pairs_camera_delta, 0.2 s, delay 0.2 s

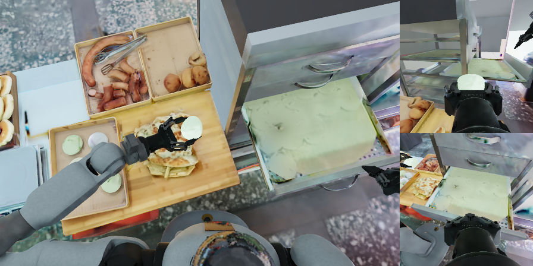R 487 102 836, -31 -26 91, 87 -47 16, 0. L -17 -19 941, 86 -34 38, 45 85 -27, 74. Camera 1241, 0 -31 -95

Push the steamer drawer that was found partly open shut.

R: position x=+0 y=+59 z=+14 rotation rx=+0.0 ry=+1.3 rz=+3.2 | L: position x=-58 y=-8 z=+23 rotation rx=-1.0 ry=-2.0 rz=-3.2 grip=-1
